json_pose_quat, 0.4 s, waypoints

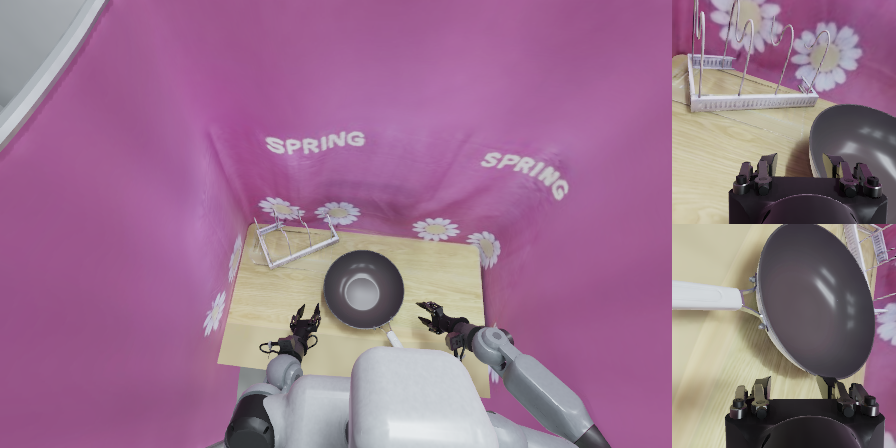R 332 -225 164, 44 44 -78, 78 25 58, 54. L 327 162 162, 82 -13 -55, 6 -95 31, 53. Camera 64 57 1346, 45 3 -89, 6 -100 0
{"right": {"position": [0.332, -0.225, 0.164], "rotation": [0.067, 0.520, 0.788, 0.324], "gripper": 0.054}, "left": {"position": [0.327, 0.162, 0.162], "rotation": [0.124, 0.876, 0.100, 0.456], "gripper": 0.053}}

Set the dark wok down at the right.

{"right": {"position": [0.342, -0.196, 0.146], "rotation": [0.096, 0.338, 0.904, 0.242]}, "left": {"position": [0.343, 0.137, 0.136], "rotation": [0.147, 0.888, 0.139, 0.413]}}
